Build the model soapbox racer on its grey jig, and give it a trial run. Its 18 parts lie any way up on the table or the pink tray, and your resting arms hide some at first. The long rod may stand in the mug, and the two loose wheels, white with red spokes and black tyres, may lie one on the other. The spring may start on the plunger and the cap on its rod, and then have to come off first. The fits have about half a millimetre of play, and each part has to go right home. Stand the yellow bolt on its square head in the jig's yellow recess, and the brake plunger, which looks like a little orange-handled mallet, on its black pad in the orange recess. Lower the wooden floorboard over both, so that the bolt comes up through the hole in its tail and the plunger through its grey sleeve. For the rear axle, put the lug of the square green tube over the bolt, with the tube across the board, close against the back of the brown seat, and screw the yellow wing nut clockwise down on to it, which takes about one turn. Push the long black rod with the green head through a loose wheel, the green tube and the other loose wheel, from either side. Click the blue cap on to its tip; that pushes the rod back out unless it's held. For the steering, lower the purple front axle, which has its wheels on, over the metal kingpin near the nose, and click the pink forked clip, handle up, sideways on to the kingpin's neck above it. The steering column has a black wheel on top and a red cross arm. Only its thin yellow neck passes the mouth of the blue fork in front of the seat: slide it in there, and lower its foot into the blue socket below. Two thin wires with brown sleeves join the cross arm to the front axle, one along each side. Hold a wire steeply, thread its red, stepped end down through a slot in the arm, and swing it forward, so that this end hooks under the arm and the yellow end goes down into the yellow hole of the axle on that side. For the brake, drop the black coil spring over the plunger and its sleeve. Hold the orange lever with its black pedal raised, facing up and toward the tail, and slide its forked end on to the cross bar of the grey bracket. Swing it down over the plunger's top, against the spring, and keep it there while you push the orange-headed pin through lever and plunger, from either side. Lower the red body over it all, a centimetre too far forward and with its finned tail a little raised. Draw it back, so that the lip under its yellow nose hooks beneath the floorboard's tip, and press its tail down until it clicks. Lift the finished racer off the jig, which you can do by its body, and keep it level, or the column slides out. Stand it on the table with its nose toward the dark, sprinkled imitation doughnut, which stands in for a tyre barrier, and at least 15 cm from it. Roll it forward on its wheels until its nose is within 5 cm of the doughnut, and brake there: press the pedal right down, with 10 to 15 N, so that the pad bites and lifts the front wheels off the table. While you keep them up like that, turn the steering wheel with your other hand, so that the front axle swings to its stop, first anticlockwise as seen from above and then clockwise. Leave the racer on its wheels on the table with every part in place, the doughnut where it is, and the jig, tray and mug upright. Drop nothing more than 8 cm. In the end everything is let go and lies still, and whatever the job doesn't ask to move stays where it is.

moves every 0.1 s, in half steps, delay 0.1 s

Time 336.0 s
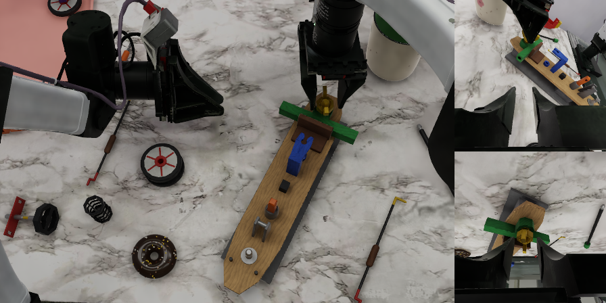C565 R531650340504600499600496502036 L485650338600509502506450413026

R501502512507506502500
R501498512507506502500
R502496509507506502500
R502492509507506502500
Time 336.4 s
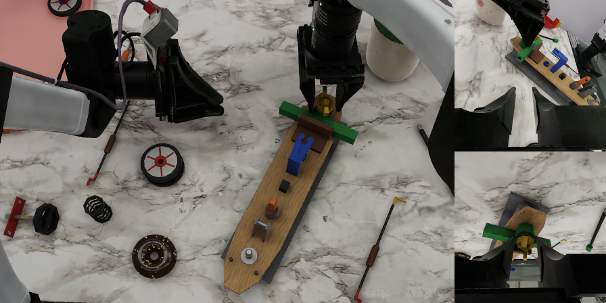C565 R531653340504600499600496501036 L485650338600509502506450413026

R502488509505506504500
R502486509505506504500
R502486509505504504500
R500486507504504502500
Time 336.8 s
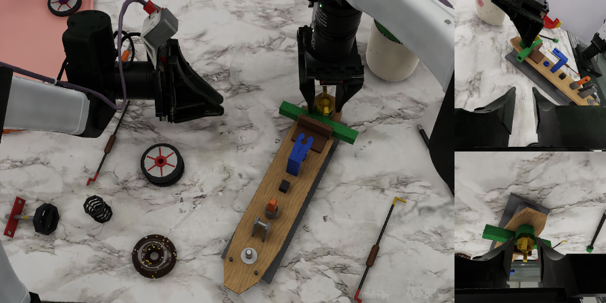C565 R531653340504600500600496501036 L485650338600509502506450413026

R502488506504504502500
R501490504
R500492503
R501496502
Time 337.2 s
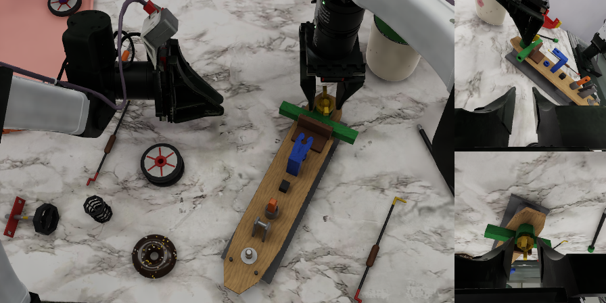C565 R531652341503600501600497499036 L485650338600509502506450413026

hold
hold
R500498500500498500477
R500498500500498500477
